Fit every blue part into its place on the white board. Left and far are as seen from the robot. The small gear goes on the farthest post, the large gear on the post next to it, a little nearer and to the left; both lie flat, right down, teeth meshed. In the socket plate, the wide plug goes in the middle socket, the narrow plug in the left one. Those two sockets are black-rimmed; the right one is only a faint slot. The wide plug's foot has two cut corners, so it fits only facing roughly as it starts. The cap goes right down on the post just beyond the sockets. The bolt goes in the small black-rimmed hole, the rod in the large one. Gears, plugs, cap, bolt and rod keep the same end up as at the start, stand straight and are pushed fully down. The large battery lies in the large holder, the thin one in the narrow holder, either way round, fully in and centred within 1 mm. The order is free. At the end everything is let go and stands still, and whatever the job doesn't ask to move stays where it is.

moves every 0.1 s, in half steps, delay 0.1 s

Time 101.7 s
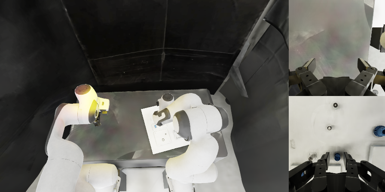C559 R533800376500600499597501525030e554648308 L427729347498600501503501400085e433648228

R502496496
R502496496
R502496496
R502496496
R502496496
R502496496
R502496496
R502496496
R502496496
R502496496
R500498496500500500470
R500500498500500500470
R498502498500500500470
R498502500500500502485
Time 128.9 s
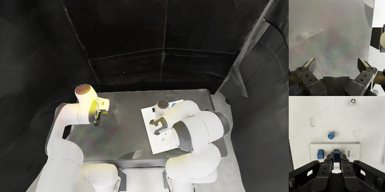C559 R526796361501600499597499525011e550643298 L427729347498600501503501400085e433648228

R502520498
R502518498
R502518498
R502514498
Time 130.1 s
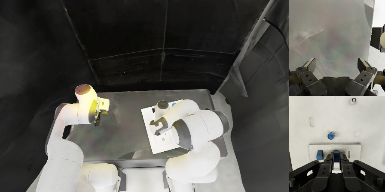C559 R526798361501600499597500525011e551644299 L427729347498600501503501400085e433648228

R500498498500500500514
R500498498500500500506
R507488495
R511478493
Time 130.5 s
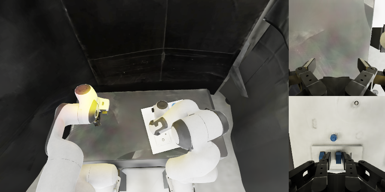C559 R524797362500600500597500526025e550644299 L427729347498600501503501400085e433648228

R511464491
R513452490
R523442497
R532434504
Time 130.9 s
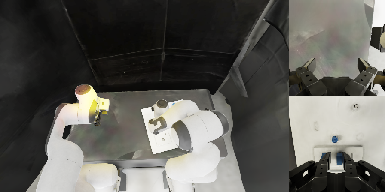C559 R523795363499600500597500524025e550643298 L427729347498600501503501400085e433648228

R558444533498498498509
R581456560498498498509
R605472585496498500508
R619486601
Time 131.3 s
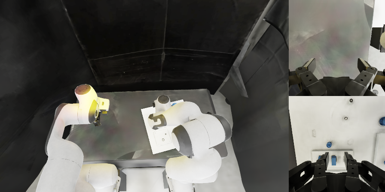C559 R529787372500600502597499524033e551642295 L427729347498600501503501400085e433648228

R620500607494496501500
R612512608492496501500
R594530592492496501500
R578540576492494501500
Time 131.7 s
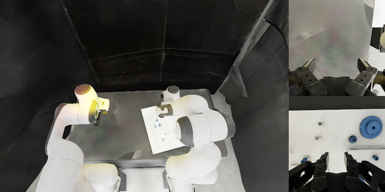C559 R545786389500600503597499523033e556645302 L427729347498600501503501400085e433648228

R553544545492494501500
R534540520494492501500
R522524503494494501500
R519508496496494500500
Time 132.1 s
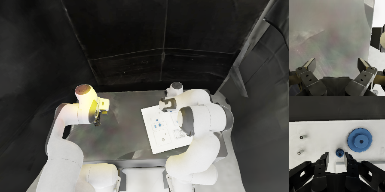C559 R549794395500600500597500523033e559650312 L427729347498600501503501400085e433648228

R519496494498494500500
R519490494500494500500
R519490492
R519490492
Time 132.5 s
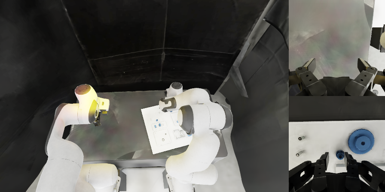C559 R549794395500600500597500523033e560651313 L427729347498600501503501400085e433648228

R519490492
R515490492
R507490491
R499492490
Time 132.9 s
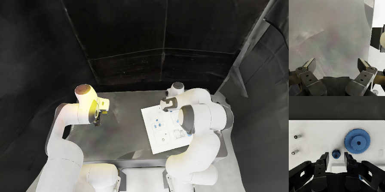C559 R552794396500600500597500525033e560650313 L427729347498600501503501400085e433648228

R495494489
R493496489
R495498491
R498498496
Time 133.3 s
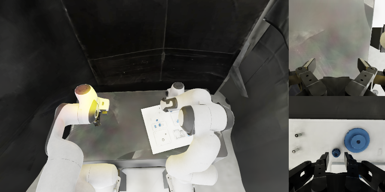C559 R551793395500600500597500526033e560650312 L427729347498600501503501400085e433648228

hold
hold
hold
hold
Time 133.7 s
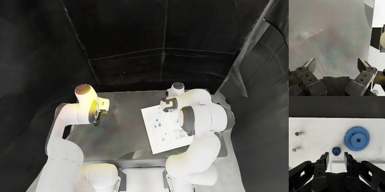C559 R552793394500600500597500526033e560650311 L427729347498600501503501400085e433648228

hold
R496502502
hold
hold
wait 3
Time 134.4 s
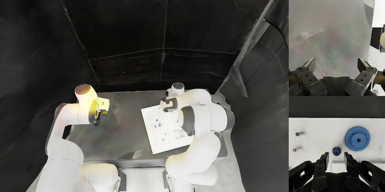C559 R551793394500600500597500525033e560650312 L427729347498600501503501400085e433648228

R500508502
R500514502
R500520502
R500524502
R500528504
R499532506
R501528508
R501522510
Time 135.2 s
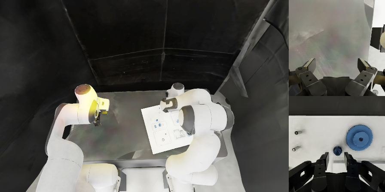C559 R551795393499600498597501525033e560650312 L427729347498600501503501400085e433648228

R503518512
R503514512
R502512514
R502512514
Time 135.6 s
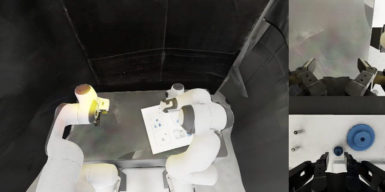C559 R551796393499600498597502525033e561651313 L427729347498600501503501400085e433648228

R505512511
R503510508
R503508506
R499502506
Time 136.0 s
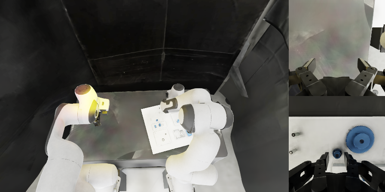C559 R551797394499600499597501525033e561652315 L427729347498600501503501400085e433648228

hold
hold
hold
R502498496
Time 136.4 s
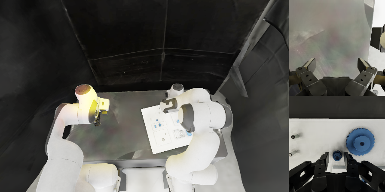C559 R551798395499600500597501525033e561652315 L427729347498600501503501400085e433648228

R502498496
R502498496
R502498496
R500498496
R500498496
R500498496
R500498496
R500498496
R500498496
R500498496
R500498496
R500498496
R500498498500500500467
R500498500500500500467
R500498500500500500467
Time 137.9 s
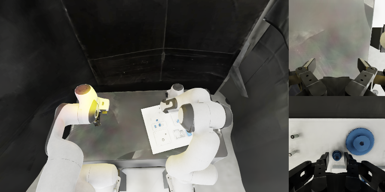C559 R551798395499600500597501525025e561652315 L427729347498600501503501400085e433648228

R500498500500500500483
R500488500500500500486
R500476500500500500486
R498460500500500500486
